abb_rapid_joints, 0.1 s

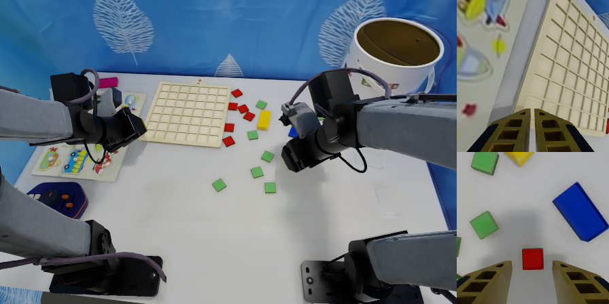R joints 13 77 34 -24 -6 -16, 259 -148 31, 34 20 -92, 51 -86 0, 39. L joints 14 87 32 -3 27 -17, 326 233 30, 58 -32 -75, 21 -83 52, 2. Camera -79 -21 555, 55 5 -84, 4 -100 -4
T_ROB_R: MoveAbsJ [13.3,76.8,33.5,-24.3,-6.2,-16.3], vmax, fine, tool0;
T_ROB_R: g_MoveTo 39.3;
T_ROB_L: MoveAbsJ [13.7,86.8,32.3,-2.8,27.4,-16.6], vmax, fine, tool0;
T_ROB_L: g_MoveTo 2.4;

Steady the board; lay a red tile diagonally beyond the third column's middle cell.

T_ROB_R: MoveAbsJ [13.3,78.0,32.3,-22.3,-6.4,-16.2], vmax, fine, tool0;
T_ROB_R: g_MoveTo 39.1;
T_ROB_L: MoveAbsJ [13.8,88.8,31.3,-0.4,27.4,-16.5], vmax, fine, tool0;
T_ROB_L: g_MoveTo 2.0;
